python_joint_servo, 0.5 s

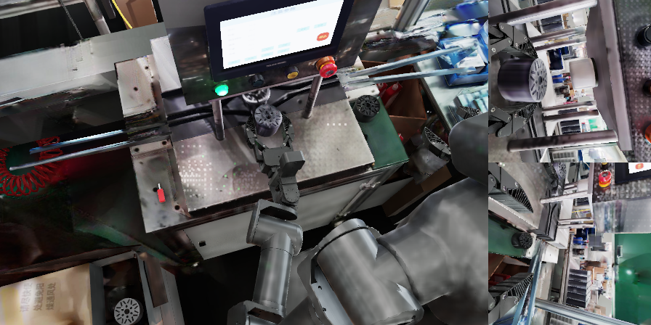R joints 73 -8 -8 -149 -8 -5 6, 263 -232 584, 95 14 -26, 15 -99 1, 105. L joints 10 32 -31 -104 9 -12 25, 470 141 509, 98 -21 0, -21 -96 -18, 74. Camera 28 394 1423, 35 -15 -93, -40 -92 0
right.servo_j([1.276, -0.134, -0.140, -2.593, -0.144, -0.080, 0.097])
right.gripper.move(0.105)
left.servo_j([0.178, 0.565, -0.538, -1.807, 0.153, -0.214, 0.438])
left.gripper.move(0.074)

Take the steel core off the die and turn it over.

left.servo_j([0.349, 0.694, -0.520, -1.951, -0.069, -0.146, 0.572])
left.gripper.move(0.060)
